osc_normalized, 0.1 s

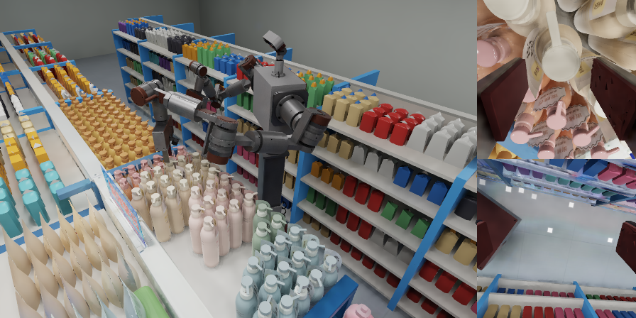R 405 -427 99, 29 3 -96, 60 -79 16, 84. L 561 251 252, 0 0 -100, 23 97 0, 42. Base. Camera 503 1306 932, -19 -80 -56, -97 23 0

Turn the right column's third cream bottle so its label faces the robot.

[0.000, 0.000, 0.000, 0.000, 0.000, 0.000, -1.00, 0.001, 0.000, -0.023, -0.001, -0.004, -0.007, 0.00, 0.000, 0.000, 0.000]
